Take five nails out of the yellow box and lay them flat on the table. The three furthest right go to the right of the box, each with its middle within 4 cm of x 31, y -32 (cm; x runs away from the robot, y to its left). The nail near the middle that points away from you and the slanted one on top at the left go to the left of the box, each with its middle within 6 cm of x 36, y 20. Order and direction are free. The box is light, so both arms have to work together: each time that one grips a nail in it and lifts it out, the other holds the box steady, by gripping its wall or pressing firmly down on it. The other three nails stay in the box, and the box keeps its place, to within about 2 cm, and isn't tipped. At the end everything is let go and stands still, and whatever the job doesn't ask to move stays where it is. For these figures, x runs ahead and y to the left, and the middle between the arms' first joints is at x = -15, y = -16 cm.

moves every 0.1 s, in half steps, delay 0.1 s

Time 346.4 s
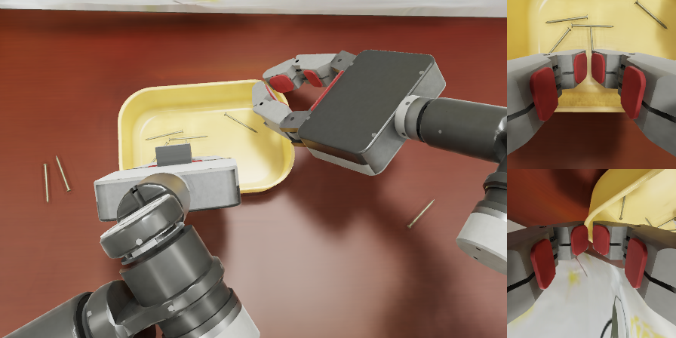C574 R510678332446571545437501422009e606606240 L481689304497593536600499509016e444616228

hold
L498500504502502500500
L499500508502504500500
L499502508502504500500
L499500508502504500500
L499500508500504500500e508504495
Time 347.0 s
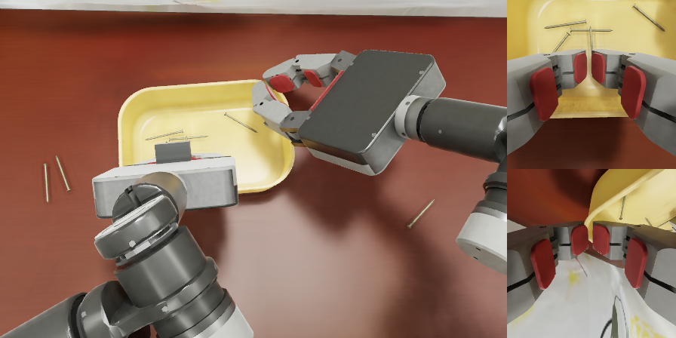C574 R510678332446571545437501422009e606606240 L481689305499593537600499506016e443617228

L499500510500504500500e510504495
L503502508502504500500
L501502508502504500500
L499500508500504500500
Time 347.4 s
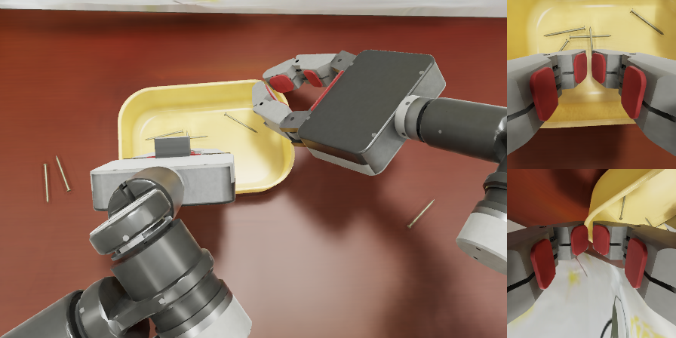C574 R510678332446571545437501422009e606606240 L481689307500592538600499503016e443617227

L499500510500504500500
L500500506
hold
hold
